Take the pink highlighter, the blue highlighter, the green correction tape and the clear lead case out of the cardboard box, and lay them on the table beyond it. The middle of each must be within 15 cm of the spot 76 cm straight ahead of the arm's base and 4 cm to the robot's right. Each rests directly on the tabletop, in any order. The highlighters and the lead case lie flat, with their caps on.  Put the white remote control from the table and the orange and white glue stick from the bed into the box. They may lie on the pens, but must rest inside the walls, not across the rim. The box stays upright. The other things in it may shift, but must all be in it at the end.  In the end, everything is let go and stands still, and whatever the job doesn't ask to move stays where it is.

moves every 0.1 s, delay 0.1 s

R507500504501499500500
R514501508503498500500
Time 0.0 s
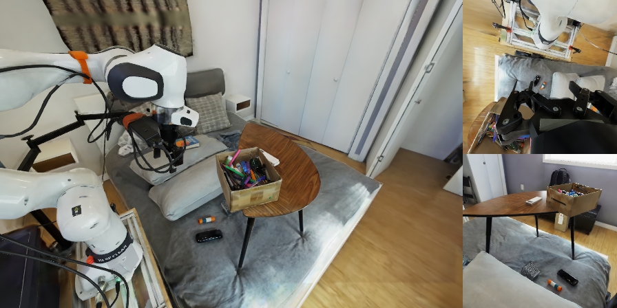C536 R444601370478597495427486566084e359537310

R536502519507494501500
R555502529511491502500
R574502540516487504482
R586503547519484507482
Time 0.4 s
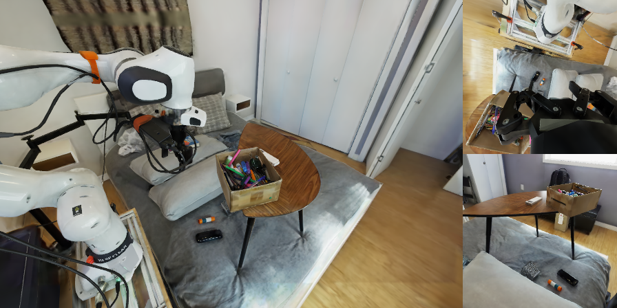C536 R453602374479598501423483561083e365534313

R593503551522480509464
R598504553524477511475
R601504553524475512463
R604504553523474512473
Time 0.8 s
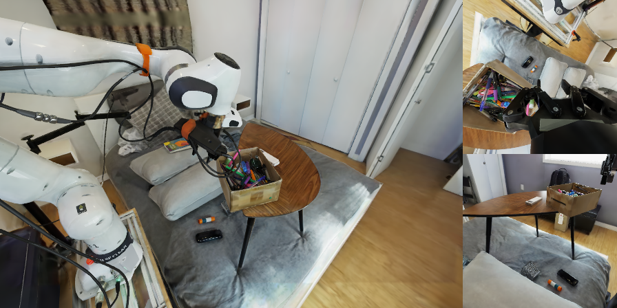C536 R476604387469593520416464539048e388526325

R598503550518476511477
R592503547514478510487
R573502538509483507500
R557501528506487505500
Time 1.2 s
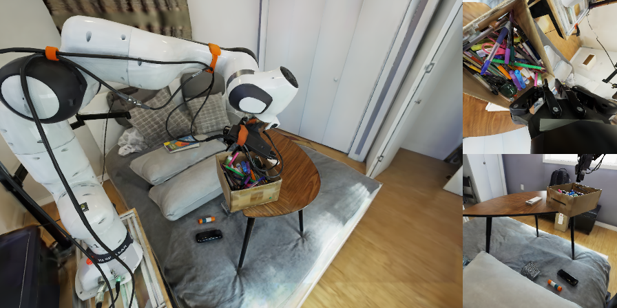C536 R503606402454583530415449511020e419528349

R536498515503491503500
R521493506502494502500
R511489501502497501500
R505488500503498501500
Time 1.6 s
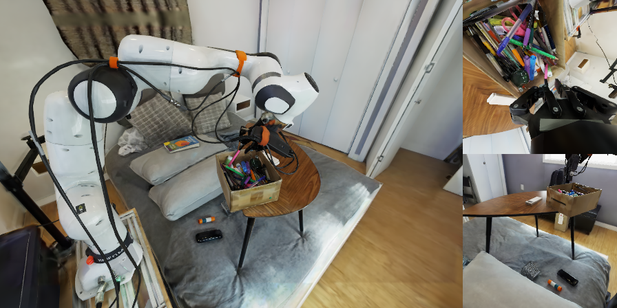C536 R511608406450582528415447506020e431535359

R503490500503499501500
R502492500503499501500
R502495500
R501498500
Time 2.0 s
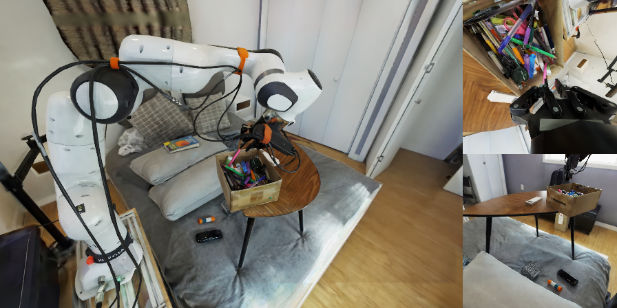C536 R512605406450581529416447504020e432536359

hold
hold
hold
hold
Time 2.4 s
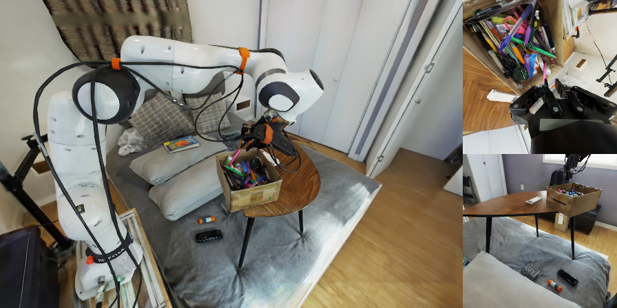C536 R512605406449581529416446503020e433536359

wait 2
R498506504499498502500
R497513508497495505500
R492530517494490510500
R490546524491486515500
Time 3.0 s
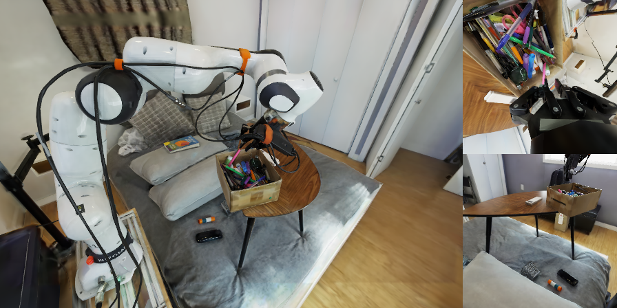C536 R510607407445579526418443501020e435539361

R486550522492488512500
R485549516494492508500
R487535507496496503500
R487520501
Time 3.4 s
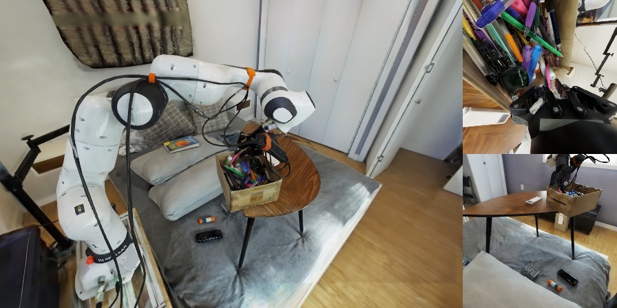C536 R506621414434574516425434497020e442545368

R491508499
R492504499
R492503499
R492503499
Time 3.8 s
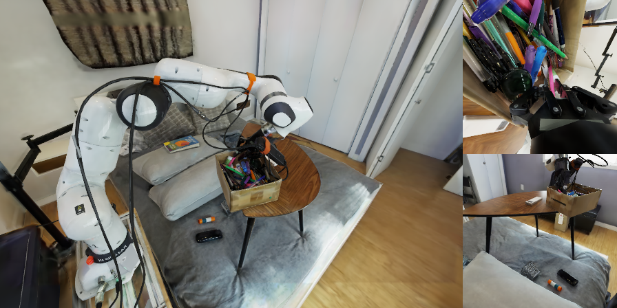C536 R505623414433573515426433497020e442546369

R492503499
R492503499
R492502499499499498479
R493501499499499499479
R494501499500500501482
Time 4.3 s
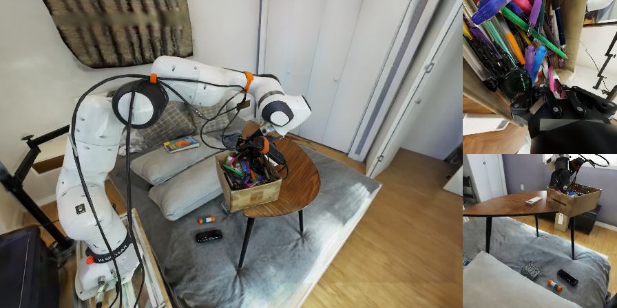C536 R504623414435574515425434497009e440545368

R498504499500500501491
R500504498500500501491
R501504498499500501491
R501504498
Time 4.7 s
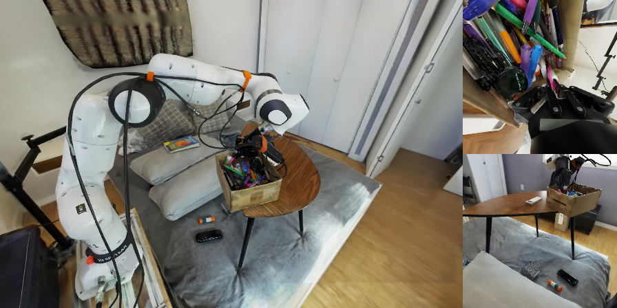C536 R503623414435575514424435497009e439544368

R501504498
R501504498
R501504498
R501504498
R501504498
R501504498
R501504498
R501504498
R505498498
R510492498
R517478497500500498491
R523463495501500494491
R525440488505500483491
R525422482508500472491
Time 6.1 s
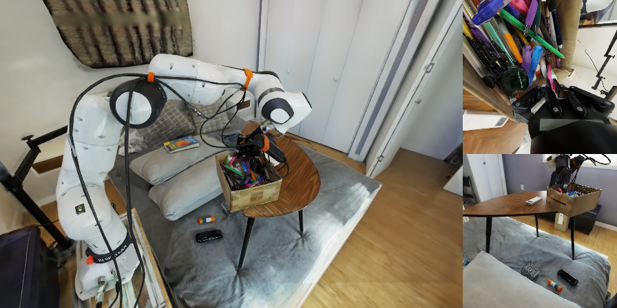C536 R506619413437576515422437496009e438542366

R524414488507496466491
R518412498505492464491
R518431522497482466491
R522452543490474468491
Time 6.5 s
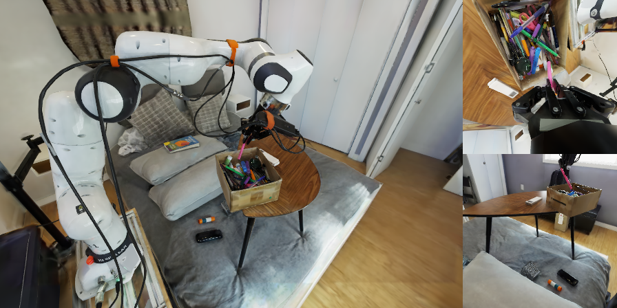C536 R514595410465592515407466488009e430535362

R532483561483468471491
R544506571478465473491
R553529573475465474491
R559544572474465475491
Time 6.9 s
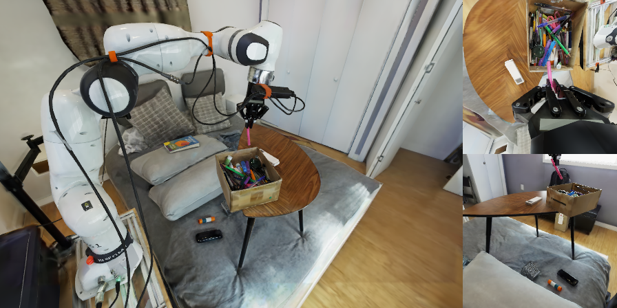C536 R519593426487599492408485465009e427537368

R557554568475467475491
R553556565477468474491
R545557562479469474491
R539555561481469473491
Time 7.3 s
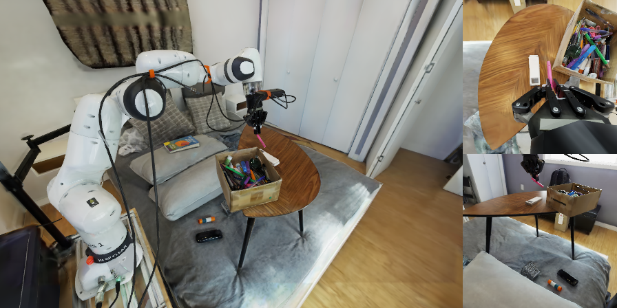C536 R532613445518593468422494438009e431550386

R531553557483471474491
R526553553485472474491
R520543541489478478491
R515533531493484482491
